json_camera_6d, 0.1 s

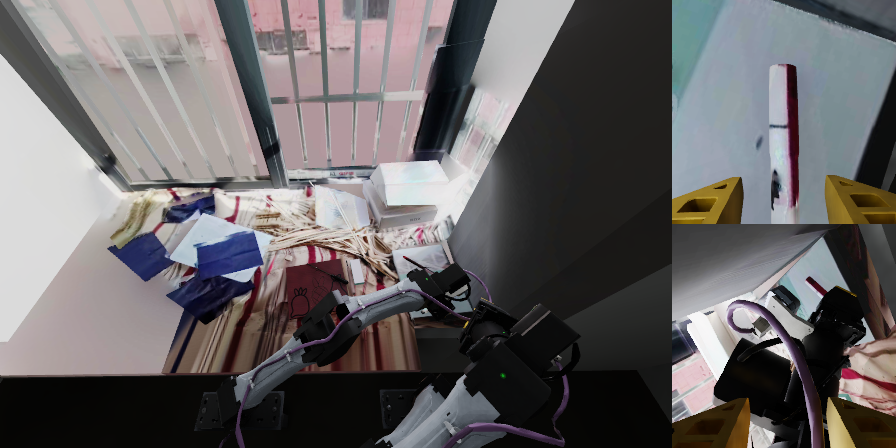R 295 195 553, 26 -7 96, -40 90 17, 35. L 310 237 805, 45 36 82, 48 68 -56, 38. Camera 821, -2 -63 -78
{"right": {"position": [0.295, 0.195, 0.553], "rotation": [0.878, 0.433, -0.205, -0.403, 0.899, 0.173], "gripper": 0.035}, "left": {"position": [0.310, 0.237, 0.805], "rotation": [0.756, -0.641, -0.130, 0.478, 0.677, -0.560], "gripper": 0.038}}

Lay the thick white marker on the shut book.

{"right": {"position": [0.292, 0.194, 0.550], "rotation": [0.878, 0.439, -0.188, -0.416, 0.897, 0.153], "gripper": 0.035}, "left": {"position": [0.300, 0.201, 0.752], "rotation": [0.747, -0.649, -0.147, 0.477, 0.676, -0.561], "gripper": 0.038}}
